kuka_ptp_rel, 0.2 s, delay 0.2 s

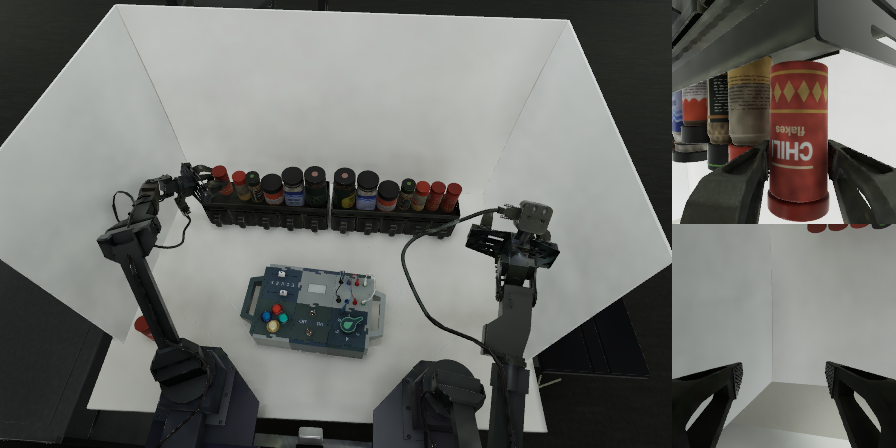R joints -10 -56 41 -10 32 8, 273 -370 462, 92 -24 -31, 25 97 0, 66. L joints 23 39 -7 -76 62 -63, 576 347 175, 59 -68 -43, 76 64 4, 40. Camera -161 -48 1096, 54 3 -84, 5 -100 0

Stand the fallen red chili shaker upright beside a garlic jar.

R: GRIP(66.6)
L: PTP_REL {A1 -0.05, A2 -0.12, A3 0.10, A4 0.33, A5 -0.23, A6 -0.28}
L: GRIP(51.0)
